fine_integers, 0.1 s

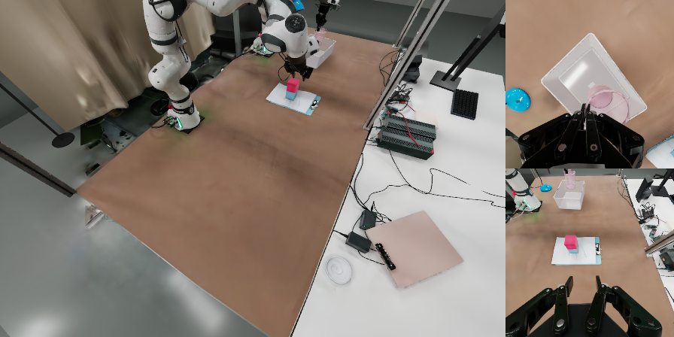R 559 -201 309, -2 53 -85, 100 3 -1, 52. L 374 646 210, -5 -2 -100, 72 -69 -2, 5. Camera 857 -1151 898, -30 48 -82, 86 51 -1
55896,-20052,30890,-18810,-19252,-5274,5230,37355,64558,21038,-28881,-12333,849,480

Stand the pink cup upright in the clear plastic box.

55913,-20045,30908,-18815,-19253,-5269,5252,36452,65747,18708,-28352,-13455,47,0
